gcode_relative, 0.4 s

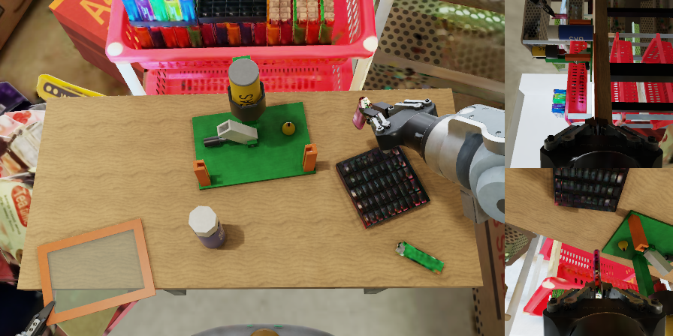R 470 -175 695, 61 35 -71, -49 87 1, 9. L 196 353 522, 87 -50 1, 1 0 -100, 4. Camera 136 -29 1364, 34 4 -94, -1 -100 -4

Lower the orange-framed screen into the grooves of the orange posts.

T1 G91 G1 X0.0 Y0.0 Z0.0 A0.0 B0.0 C0.0 S0.0
T2 G91 G1 X6.5 Y-6.2 Z59.7 A-2.4 B5.2 C-0.4 S0.0
